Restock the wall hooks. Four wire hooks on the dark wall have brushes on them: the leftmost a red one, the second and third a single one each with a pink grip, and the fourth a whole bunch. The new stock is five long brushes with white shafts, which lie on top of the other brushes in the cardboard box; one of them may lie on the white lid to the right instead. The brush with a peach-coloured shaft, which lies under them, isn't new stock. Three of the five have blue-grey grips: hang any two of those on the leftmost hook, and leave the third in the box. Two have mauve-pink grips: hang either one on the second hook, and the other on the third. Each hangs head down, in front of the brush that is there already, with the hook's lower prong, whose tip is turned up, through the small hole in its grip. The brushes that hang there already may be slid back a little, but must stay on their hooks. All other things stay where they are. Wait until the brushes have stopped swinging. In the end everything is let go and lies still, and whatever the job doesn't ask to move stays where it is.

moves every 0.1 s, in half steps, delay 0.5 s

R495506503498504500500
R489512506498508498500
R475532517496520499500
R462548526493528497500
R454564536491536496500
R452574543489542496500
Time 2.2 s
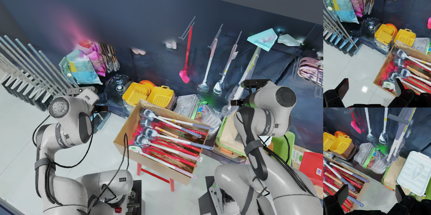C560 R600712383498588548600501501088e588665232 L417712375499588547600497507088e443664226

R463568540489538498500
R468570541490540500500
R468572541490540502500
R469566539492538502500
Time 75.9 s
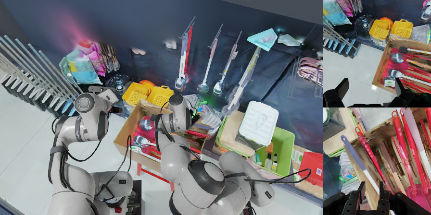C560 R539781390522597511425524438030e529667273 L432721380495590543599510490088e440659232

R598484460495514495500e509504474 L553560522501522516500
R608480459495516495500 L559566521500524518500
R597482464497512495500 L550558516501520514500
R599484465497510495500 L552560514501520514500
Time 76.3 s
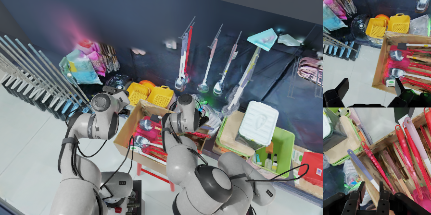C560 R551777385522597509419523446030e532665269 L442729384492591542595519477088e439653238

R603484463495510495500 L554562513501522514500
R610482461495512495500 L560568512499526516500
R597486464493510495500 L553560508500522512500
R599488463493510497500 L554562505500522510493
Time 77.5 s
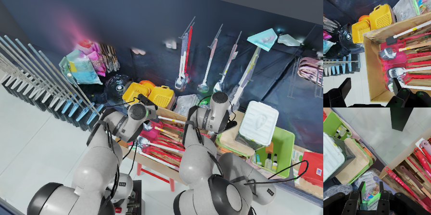C560 R585767377517598505407518467030e534665266 L467753387488589543575537445081e444642260

R601502465489510506500 L550552494497526505495
R607504462487512509500 L557554490497528507495
R589508465487510509500e515464585 L550546494497522505500
R589512467488510513500e527456592 L553544491496524503495e512492561
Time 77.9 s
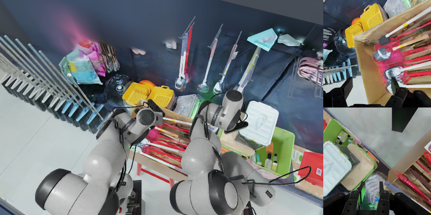C560 R598765375515599503404515475030e532664272 L475761385488589543565540435076e447640267

R590510471488510513500 L555544489496526501495
R597508474489510515500 L560550484494528501500
R581508479490508512500 L552544483494522499500
R582512481491506514500 L559546478492526500495
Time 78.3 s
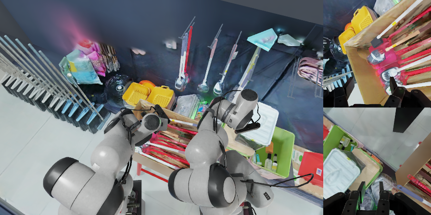C560 R612763372513599502402513482030e531662280 L482769383489590543554541426071e449639273

R584514483491506514500 L566546472490530500495
R582516483493506514500 L565546470491530498500
R573516487494504511500 L572546463489534496495
R559518490494502511500 L573548458485536497495
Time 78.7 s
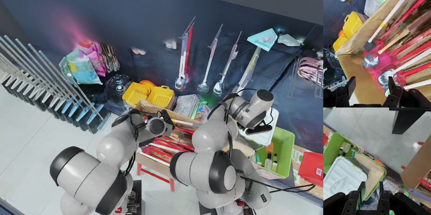C560 R623762369510600500401509489030e533659290 L488774381492590542543541420066e451639279

R543518491493498507500 L566542462485532495500
R529516494495496505500 L571540457483534495495
R521514494495494503500 L572542453480536494495
R516514491494494501500 L561534459483530495500
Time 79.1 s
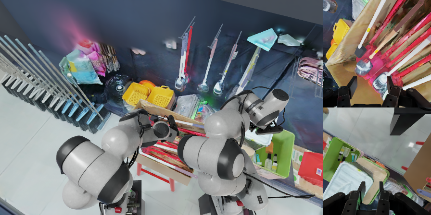C560 R633762367504600498400504495030e540653300 L495780376495592540530539413060e452638287

R514514489494494501500 L562536455481534496500
R516514487494494501500 L564538452479540496500
R516514487494494499500 L550530463483532497500
R513512491496496501500e515494513 L553534459479534496500
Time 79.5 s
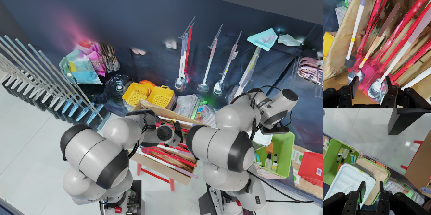C560 R638763367500600498400500498030e546649305 L504786369501594534514533407053e451639297

R507510494 L552532457477538497500
R504506499 L546528464481532498500
L544526466479530496500e476534581
L539526472481530496500
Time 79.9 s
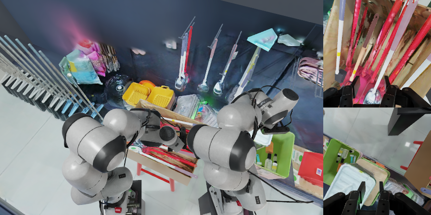C560 R639763367500600497400500497030e548649305 L513791362508597525498525403051e448641308

L536524474481528498500
L530522478483522497500
L527520480484518499500
R501498496 L523516483485518499500
